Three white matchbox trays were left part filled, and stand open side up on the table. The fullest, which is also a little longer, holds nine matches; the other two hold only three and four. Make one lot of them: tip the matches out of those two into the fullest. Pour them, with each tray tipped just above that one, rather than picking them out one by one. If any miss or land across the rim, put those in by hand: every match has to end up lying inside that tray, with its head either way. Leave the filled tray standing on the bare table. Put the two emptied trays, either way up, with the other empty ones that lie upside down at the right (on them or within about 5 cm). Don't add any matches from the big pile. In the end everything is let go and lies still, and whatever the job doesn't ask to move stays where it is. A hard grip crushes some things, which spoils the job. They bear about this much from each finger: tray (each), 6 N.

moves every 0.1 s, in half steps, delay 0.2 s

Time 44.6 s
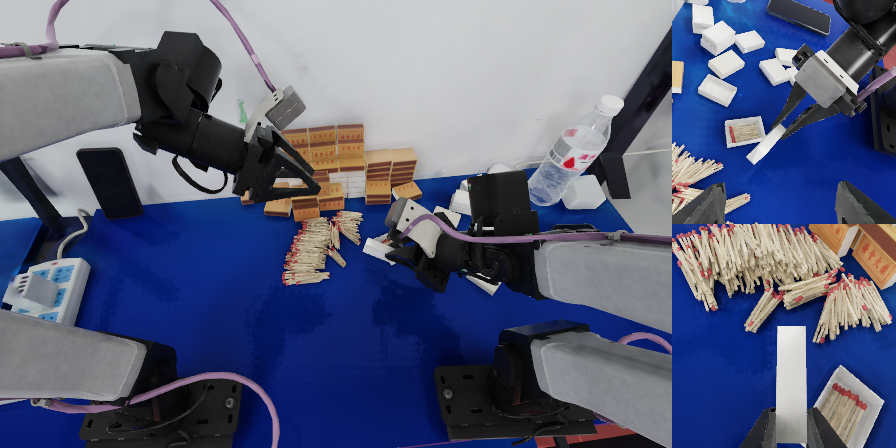C553 R522622326433563539546494589012 L489586331586551499519466408047

R511502524490514510500
R505496519498506506500
R502490517
R500488516
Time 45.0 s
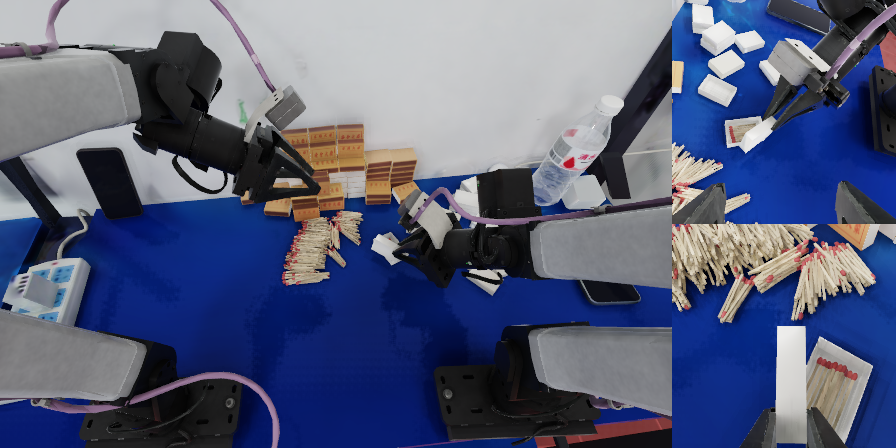C553 R524624328433564538554506584012 L489586331586551499519466408047

R499488514
R500490513
R500490513
R500490513
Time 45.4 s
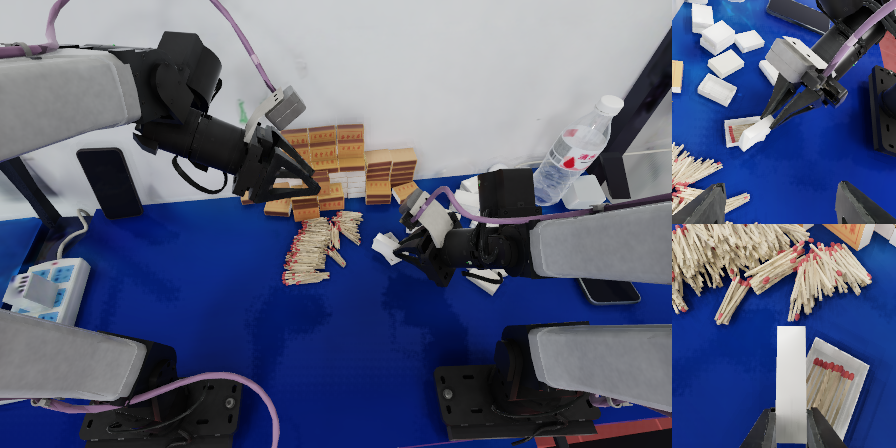C553 R524624329433563539554506584012 L489586331586551499519466408047

R500492510
R499496504
R500500500
hold
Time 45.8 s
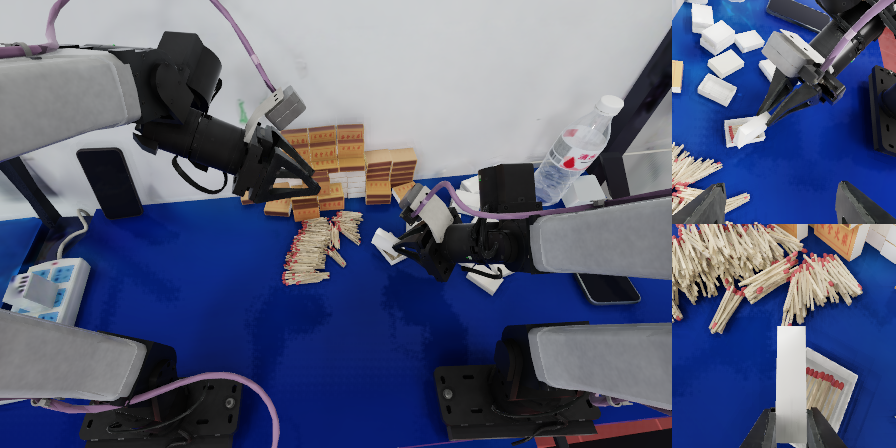C553 R524623330433562540554505584012 L489586331586551499519466408047

hold
R503502500493506502500
R503502503487512507500
R502502501477520512500
R502502501471526517500
R502500501465530521500
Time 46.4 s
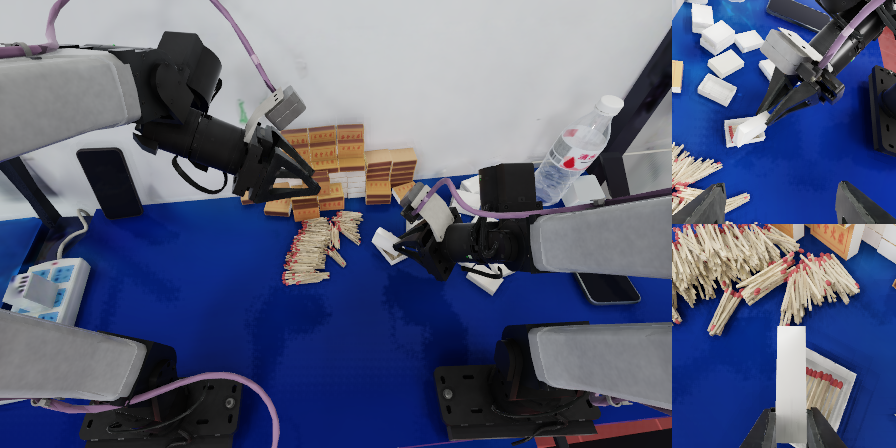C553 R524623331433563540558510581012 L489586331586551499519466408047

R500500500461534522500
R500500500460536524500
R500500500460536524500
R500500500460536524500
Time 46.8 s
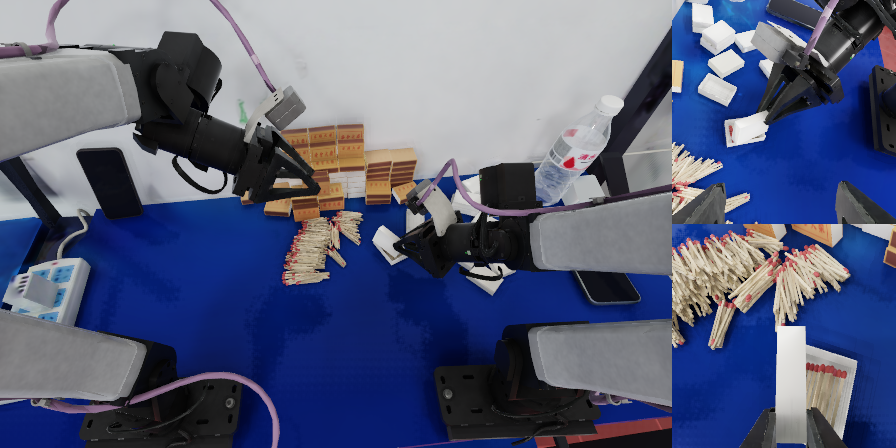C553 R525623331433562539567529568012 L489586331586551499519466408047

R500500500460536524500
R500500500461534522500
R500500500461534522500
R500500500465532521500
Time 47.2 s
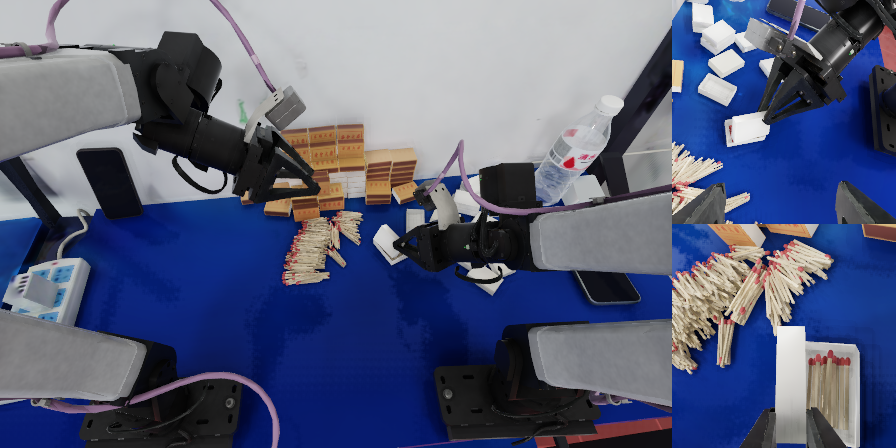C553 R524623331432562539573549548012 L489586331586551499519466408047

R500500500468528518500
R500500500477520512500
R500500500485514509500
R501500498492508504500
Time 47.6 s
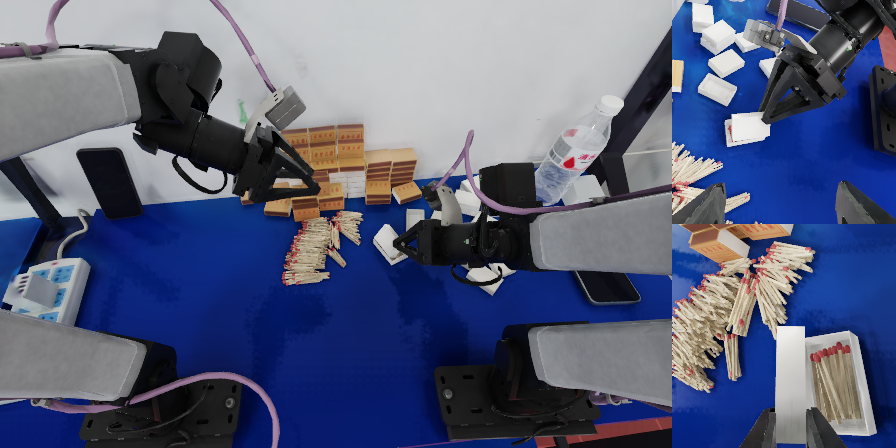C553 R524623331432562539573561529012 L489586331586551499519466408047

R501500498496504502500
hold
hold
R500494487493500499500
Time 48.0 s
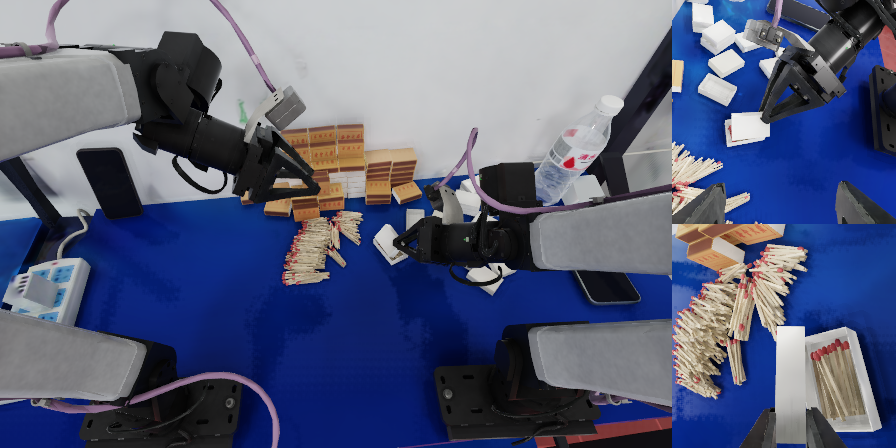C553 R524623331432562539573564525012 L489586331586551499519466408047

R499488476484500500500
R506470474472506503500
R512456476462512508500
R526470477442524515500
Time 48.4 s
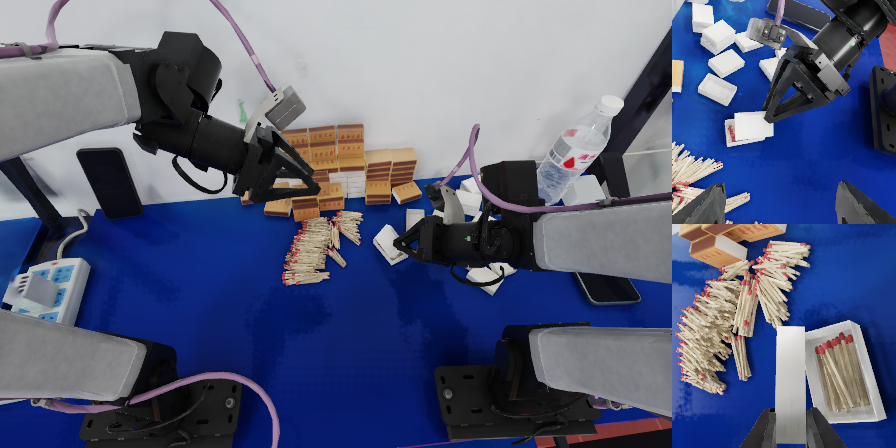C553 R525620329432563538573565522012 L489586331586551499519466408047

R536492475425532522500
R540512470412538529500
R538514466408542534500
R534504468411542536500
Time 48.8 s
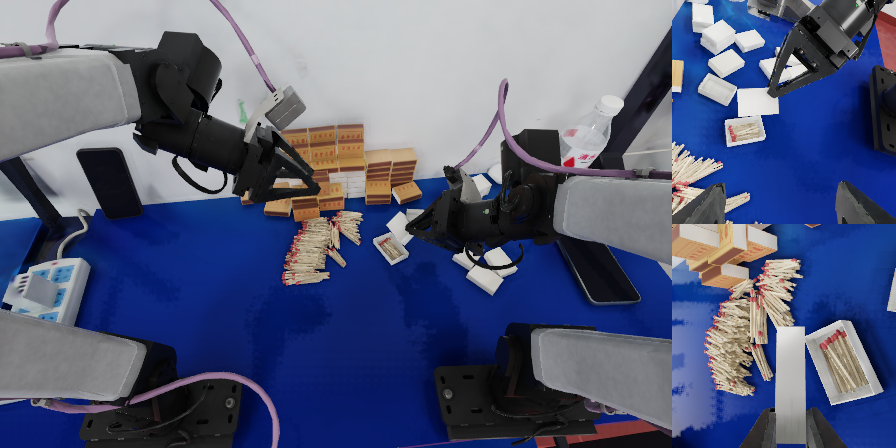C553 R531615331432567532568573491012 L489586331586551499519466408047

R531496471414544539500
R532494477420544541500
R534492481425544542500
R529504487440536536500
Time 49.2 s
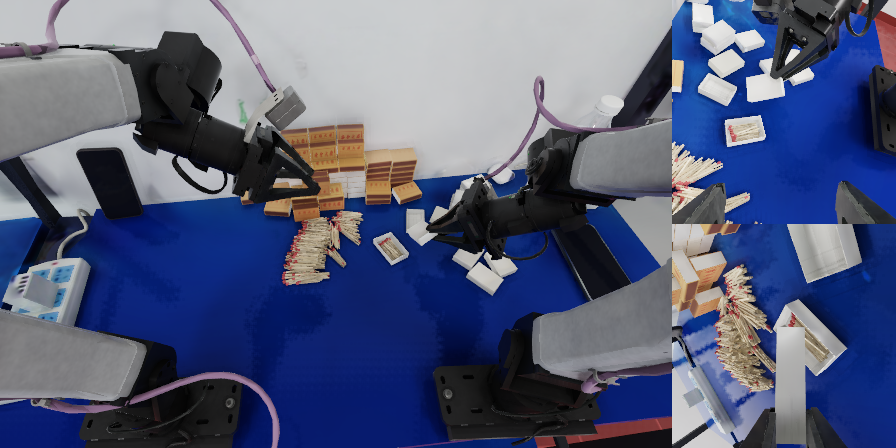C553 R539616331428565523547571448012 L489586331586551499519466408047

R523516493453528529500
R508530491471514520500
R499538492483506512500
R493534487491502508500
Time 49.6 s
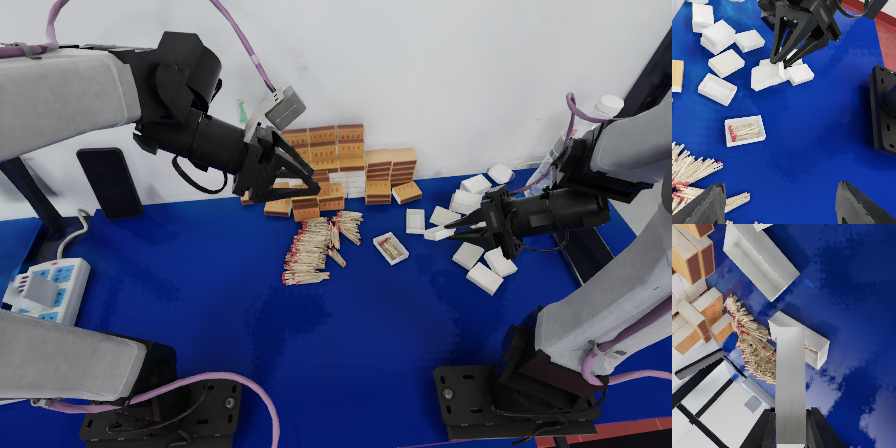C553 R545619332423560522526561425012 L489586331586551499519466408047

R490534484492500506500
R488524477489500507500
R488516480489500507500
R490508481492500506500
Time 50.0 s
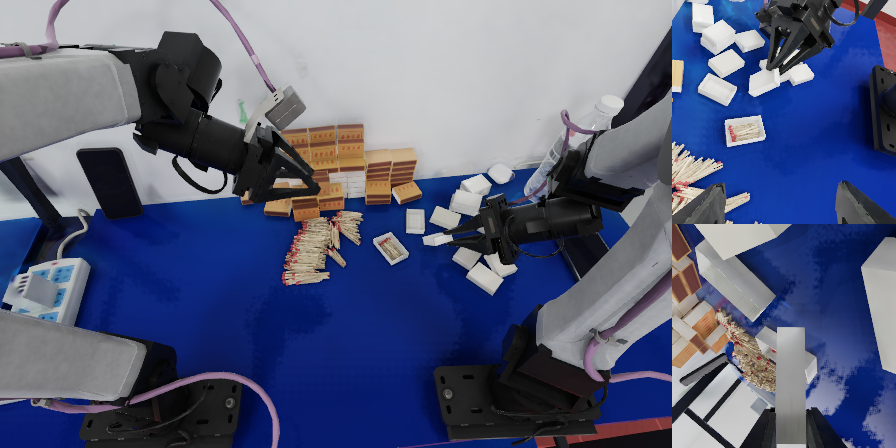C553 R545623332422559521525559424012 L489586331586551499519466408047

R490506481492500506500
R489506478491498505500
R489506478491498505500
R490506481491498505500
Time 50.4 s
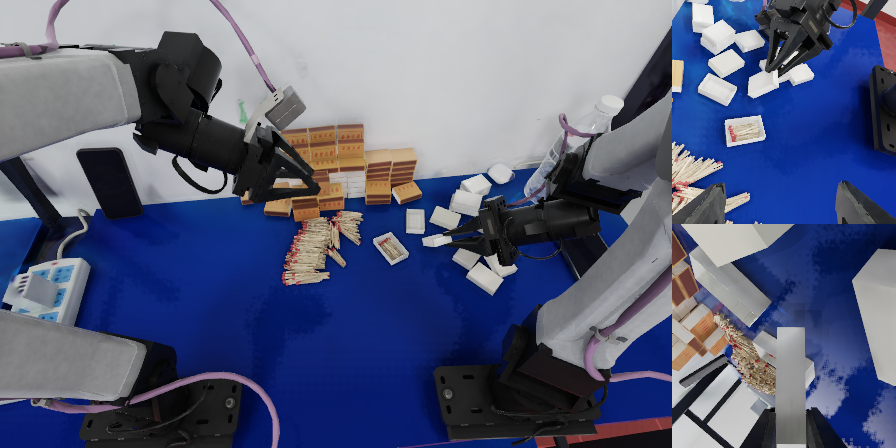C553 R545623332422559521525560424012 L489586331586551499519466408047

R493504484493498505500
R493500489
R495498493
R498498496
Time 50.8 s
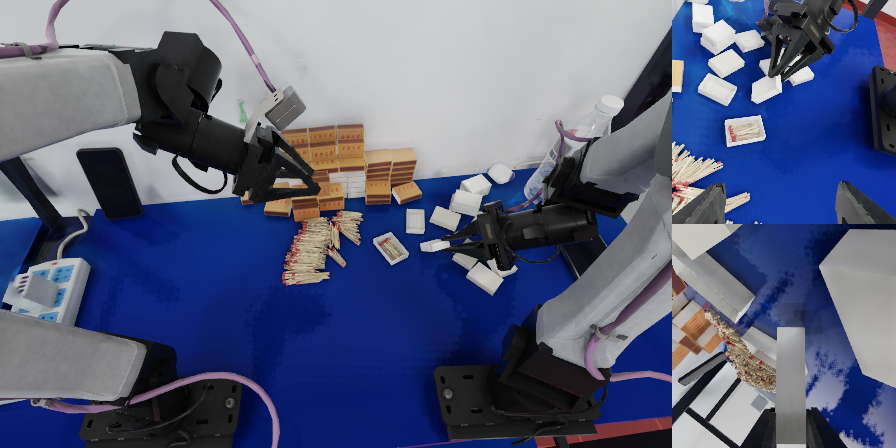C553 R544624330421558519524557422012 L489586331586551499519466408047

hold
hold
hold
hold
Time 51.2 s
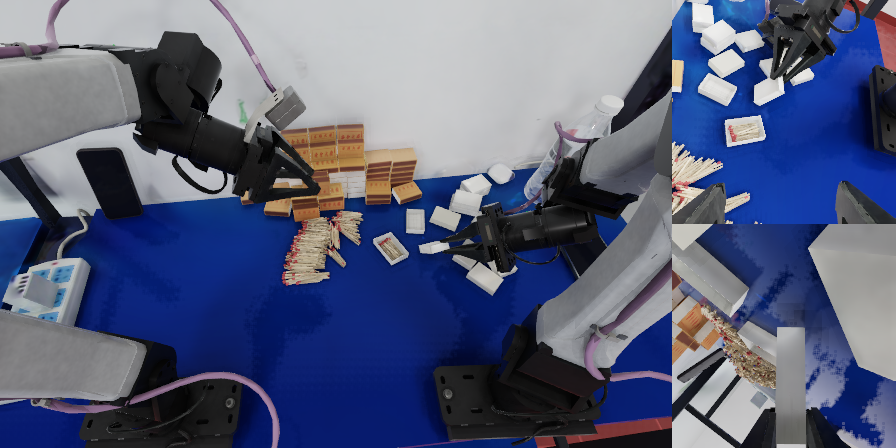C553 R544624330421558518524557422012 L489586331586551499519466408047

R502500501501502498533
R502500501501502498533
R502500504501502498518
R502498507
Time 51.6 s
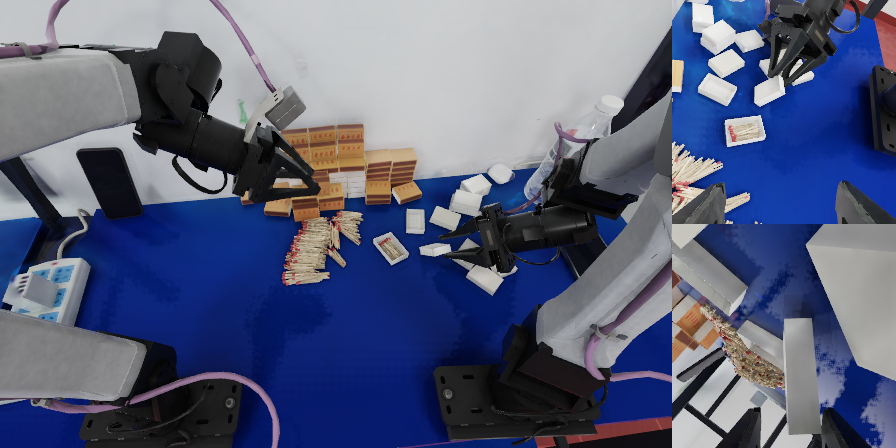C553 R543624329420558518524557421044 L489586331586551499519466408047

R504498508
R502498507
R509486492498498499500
R515476479494494501500
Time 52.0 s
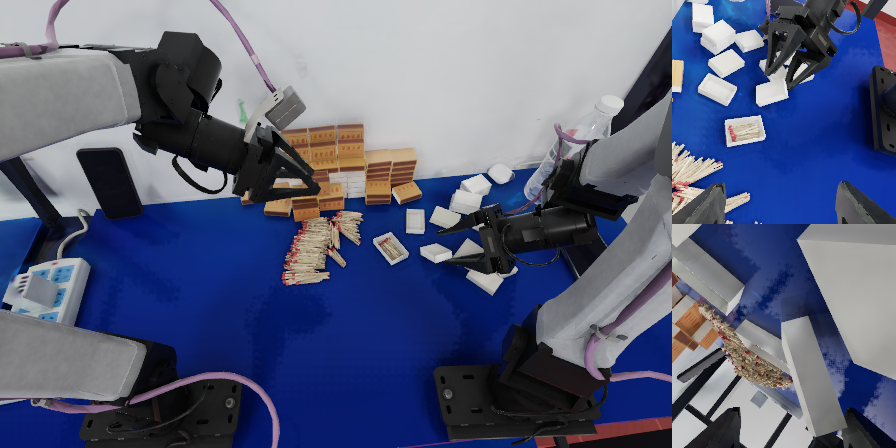C553 R544624329421558519523557421044 L489586331586551499519466408047

R529448474493494502500
R539426475495492503500
R535428485498494499500
R527440489500496497500
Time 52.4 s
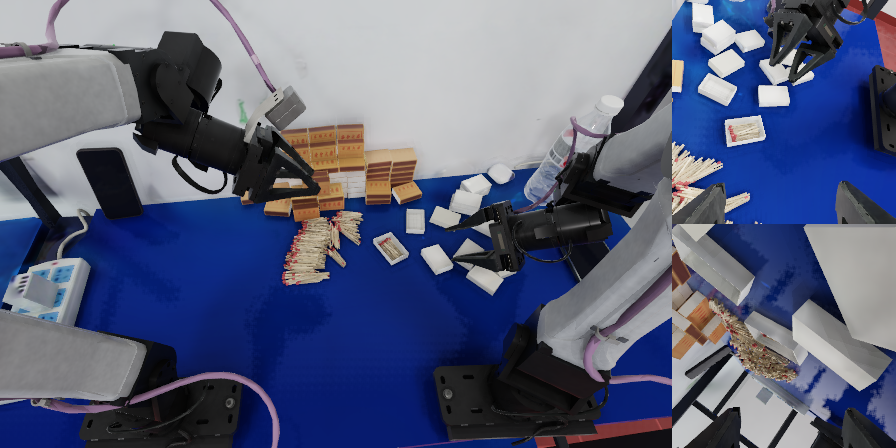C553 R548618329420557520521558421044 L489586331586551499519466408047

R508466484497494497500
R501482483494494498500
R500494484494494498500
R502498488495494496500
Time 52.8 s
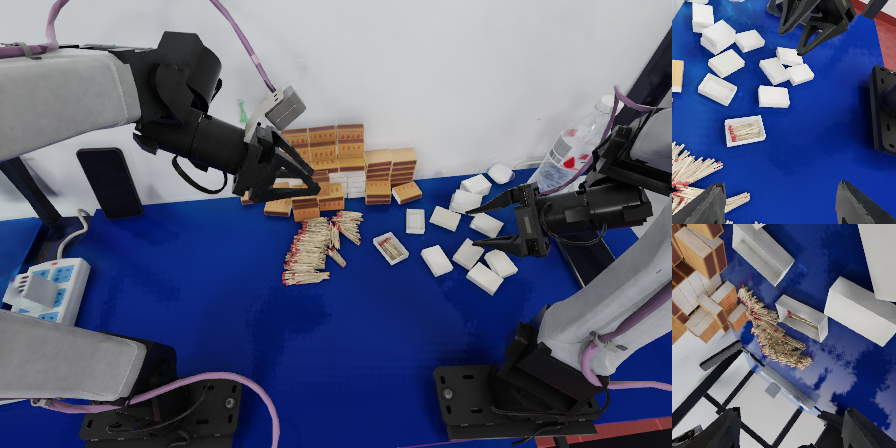C553 R552611329421557522521560422044 L489586331586551499519466408047

R502498491495494496500
R502498491495494496500
R502498494497496497500
R501500496
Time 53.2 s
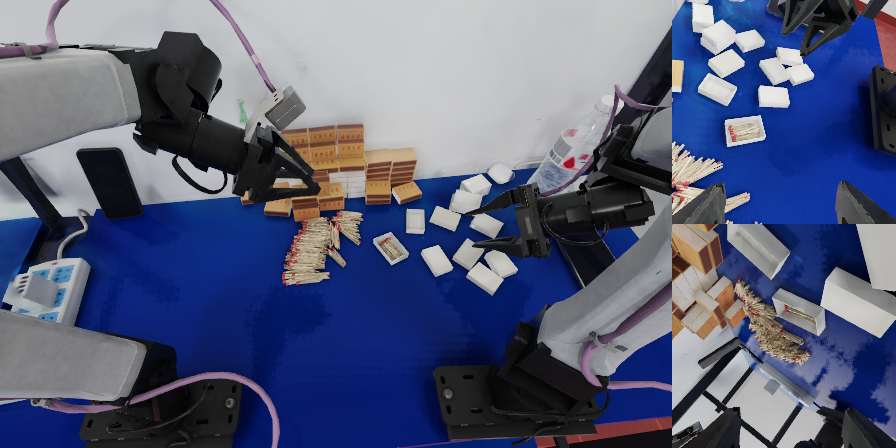C553 R552611329421557521522558422044 L489586331586551499519466408047

hold
hold
hold
hold
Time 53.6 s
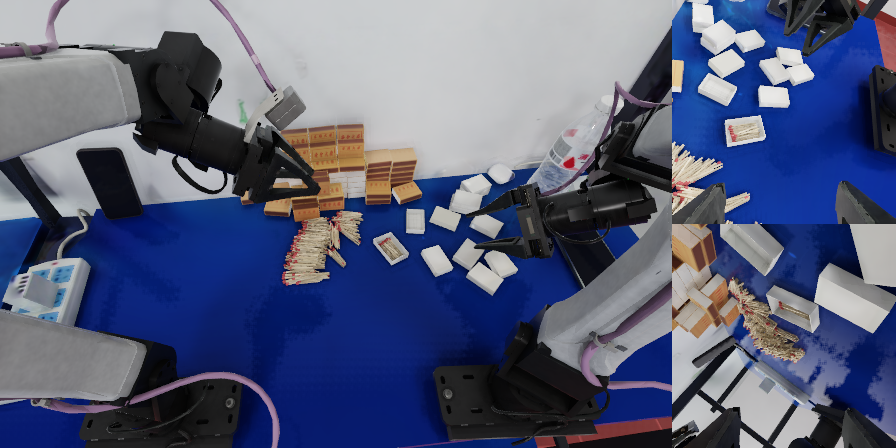C553 R552611328421558519523557421044 L489586331586551499519466408047

hold
hold
hold
hold
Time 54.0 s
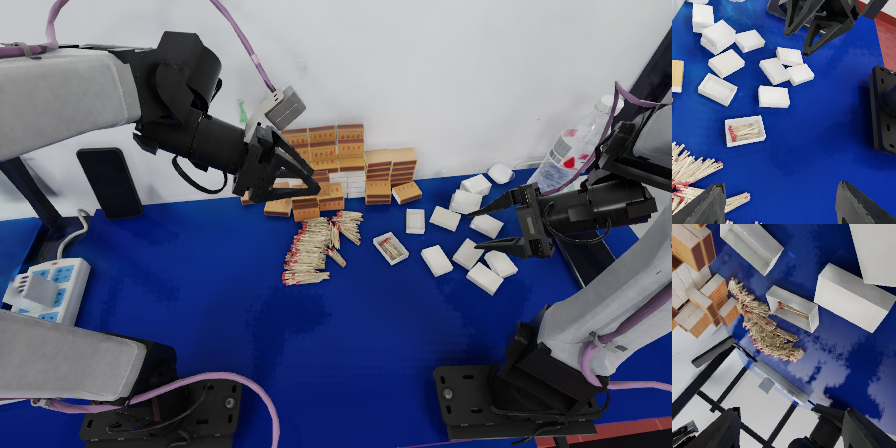C553 R552611328421558519523557421044 L489586331586551499519466408047

hold
hold
hold
hold
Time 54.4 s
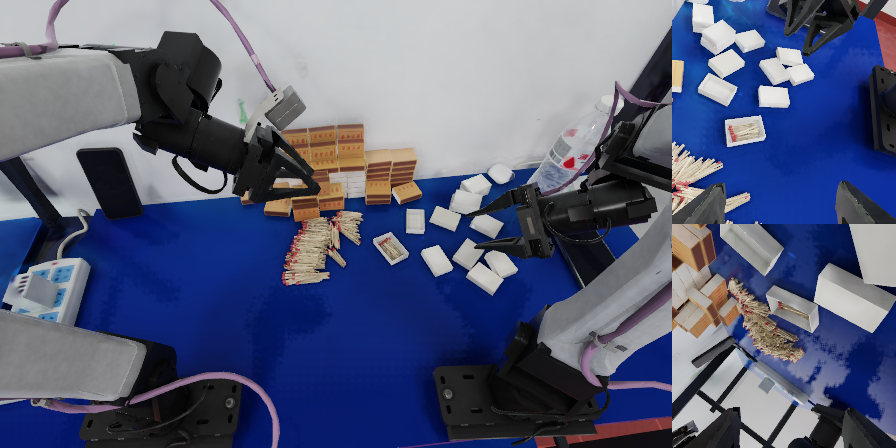C553 R552611328421558519523557421044 L489586331586551499519466408047

hold
hold
hold
hold
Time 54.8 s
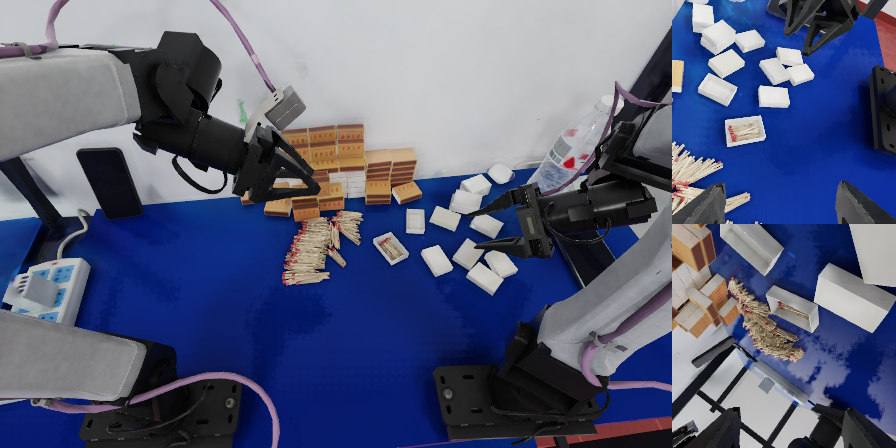C553 R552611328421558519523557421044 L489586331586551499519466408047

done
